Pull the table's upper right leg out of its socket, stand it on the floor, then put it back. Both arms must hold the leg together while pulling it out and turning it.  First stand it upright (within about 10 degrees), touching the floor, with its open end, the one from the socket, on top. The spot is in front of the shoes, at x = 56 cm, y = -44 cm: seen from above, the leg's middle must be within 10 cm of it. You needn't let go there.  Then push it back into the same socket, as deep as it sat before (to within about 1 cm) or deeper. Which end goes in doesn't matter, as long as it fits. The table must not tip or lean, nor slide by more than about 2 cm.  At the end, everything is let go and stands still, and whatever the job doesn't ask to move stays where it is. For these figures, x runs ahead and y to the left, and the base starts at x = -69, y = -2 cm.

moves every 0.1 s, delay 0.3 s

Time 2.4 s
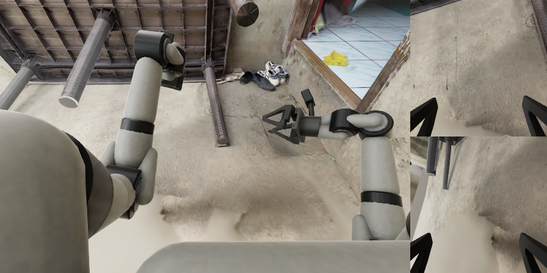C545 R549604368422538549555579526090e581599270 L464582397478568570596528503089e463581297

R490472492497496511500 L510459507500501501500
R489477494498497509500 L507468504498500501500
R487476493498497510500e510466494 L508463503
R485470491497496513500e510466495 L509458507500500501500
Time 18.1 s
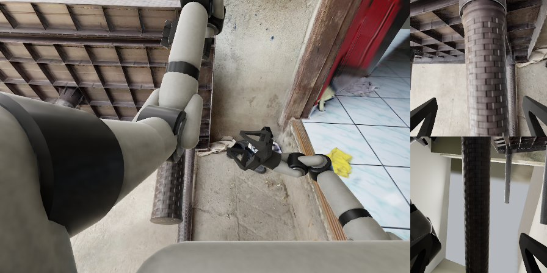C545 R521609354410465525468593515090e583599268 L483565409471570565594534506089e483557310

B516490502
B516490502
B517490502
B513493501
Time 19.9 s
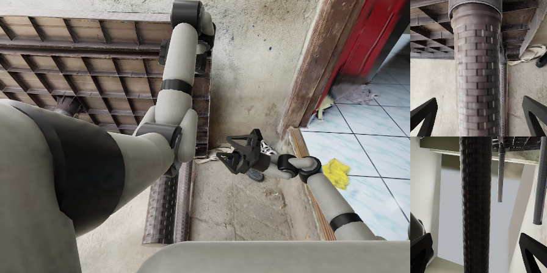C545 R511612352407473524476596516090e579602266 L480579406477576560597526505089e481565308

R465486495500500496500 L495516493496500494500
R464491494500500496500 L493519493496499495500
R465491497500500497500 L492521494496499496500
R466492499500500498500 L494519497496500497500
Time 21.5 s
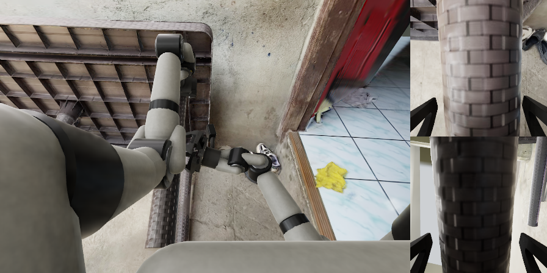C545 R475609349404486523489598516090e560605267 L475602403490586549599510503089e477571305

R496499502 L501502501e507499500
R498500501 L504500500
L503500500
hold
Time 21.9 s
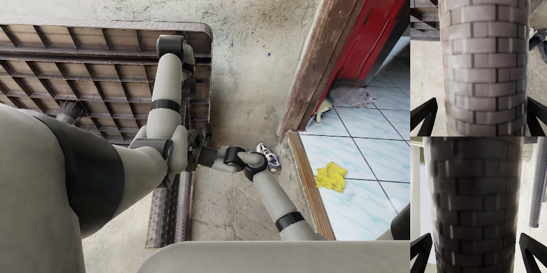C545 R472608350404485523489598516090e559605267 L474603404490586549599510503089e478571305

hold
hold
hold
hold
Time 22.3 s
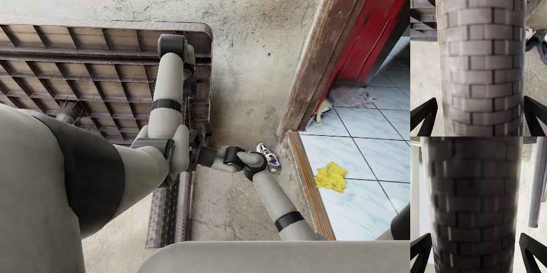C545 R472609350404486523489598516090e559605268 L474603404490586550599510503089e479571305

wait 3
R500499500500500499460 L501501500500500499460
R500498500500500500460 L502502500500500499460
R500497499500499500460 L502502500500500500460
R500499499500500500460 L500502500500500500460
R500499500500500500460 L501502500500500500460
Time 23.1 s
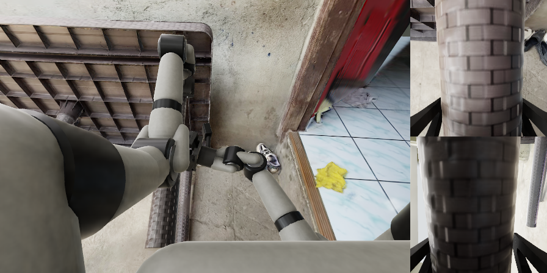C545 R472609350404487523490598516069e559605268 L475603404491586550600509503072e479571305

R500500499500500500460 L501501500500500500460
hold
L501502500
hold
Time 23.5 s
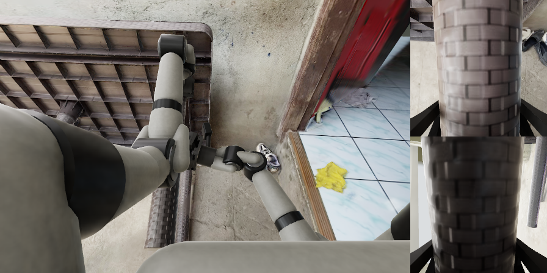C545 R472608350404487523490598516064e559605267 L475603404491586550600509503070e479571305

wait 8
R500497498 L501500499
R500493496499500500490 L501498497498500500490
R500492492 L501498492
R500492488499499500490 L501498488
R499494485 L499500485
R499496484 L499500484
R498497483 L499501484
R499495482 L500500483
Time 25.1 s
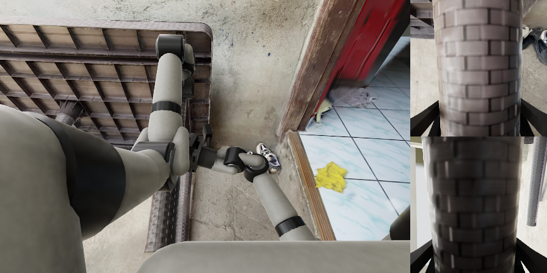C545 R472608347404488524492599515064e559606264 L475603401492587548600507503070e479573304

R499494481 L500499482
R498494481 L499499481
R498493481 L499499481
R499494481 L500500481
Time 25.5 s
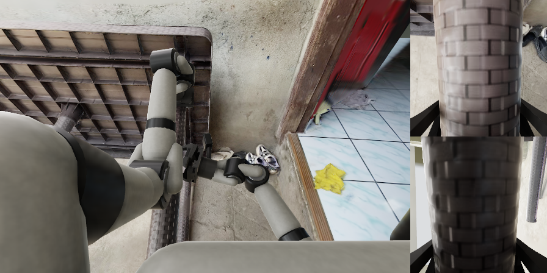C545 R472614341404489524492599514064e560608259 L475609395492587549600507503071e476581299

R499496481 L500500481
R499497482 L500501483
R499497485 L500500485
R499496489 L500499489
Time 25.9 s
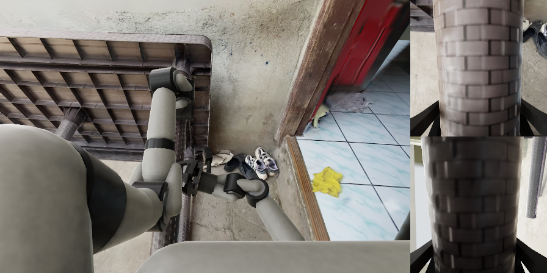C545 R472622334403489524492599514063e563609254 L475617388492587549600507503071e475589293

R499495491501499502490 L501498492
R499496493 L501498492501501502490
R499496493 L501498492
R499497492 L501498493
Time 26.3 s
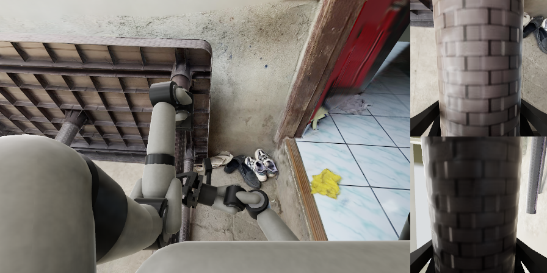C545 R472627329403489523492599514063e564609250 L475622383492588548600507504070e475593287

R499497492501500502490 L501499492
R499497494 L501498494
R499495496 L500498497
R498494498 L500497499
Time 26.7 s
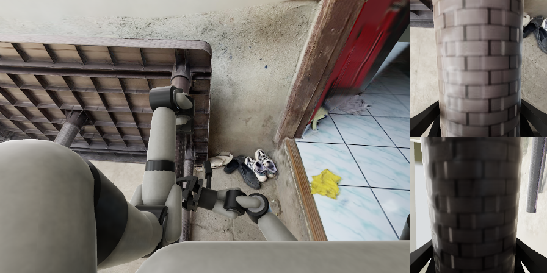C545 R472629327403489523492599515063e565609249 L475623381492587549600507503071e475595285

R499494499 L500497500
R499493499 L500496500
R499494499 L500497500
R498493500 L500497500
R498493500 L500497500
R499494499 L500497500
R499494499 L500497500
R498494499 L500497500
R498494499 L499498499
R498494499 L499498499
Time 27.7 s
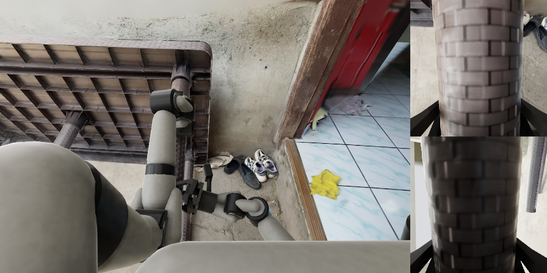C545 R473630325403489523492598515063e565609248 L476624379492587549600507503070e475596283

R499495499
R499495500
R499495500
R499495499
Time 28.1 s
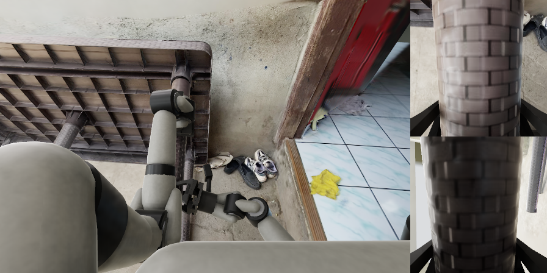C545 R472630325403488523491598515063e565609247 L476624379492587549600508503070e475597283

R499495500
R499495500
R499495500
R499495500
R499495500
R499495500
R500496500
R500497500
R499497500
R500497500
R500496500
R500496500
R499497500
R499497500
R500497500
R498503495501500500490 L499505495502500499490
R496511490502501500490 L498510490
R501521491506503499490 L506513489506503498490
R507529494509504497490 L516513491509505496490
R514530502513505495490 L526508496512507494490e503515471
R518530507514507495490 L531504500513508493490e507513473
R513517505509504497490 L521502501508505495490
